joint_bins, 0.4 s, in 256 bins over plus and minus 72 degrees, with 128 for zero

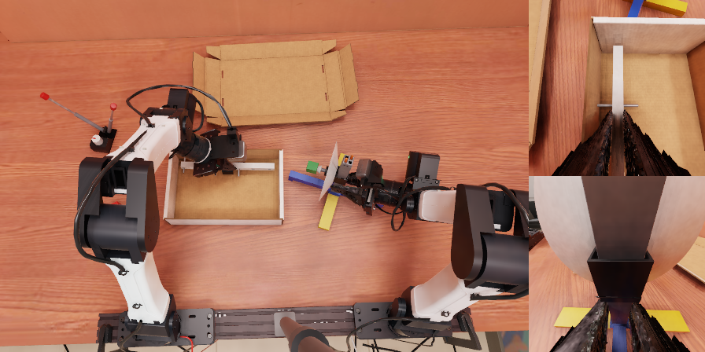R joints -9 104 30 12 -71 -59, 296 -139 65, 32 90 -28, 94 -34 -1, 20. L joints -6 118 76 -46 35 86, 361 112 42, -5 -58 -81, -100 5 2, 14. Camera 38 30 885, 33 0 -95, -3 -100 -1

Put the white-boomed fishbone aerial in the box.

128 128 129 125 128 126 23 128 129 127 130 128 127 0
